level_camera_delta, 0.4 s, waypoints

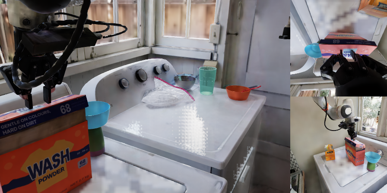R -239 204 533, -14 98 11, -64 0 -77, 36. Camera 462, 0 34 94, 100 0 0

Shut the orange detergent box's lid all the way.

R507510495502502502499
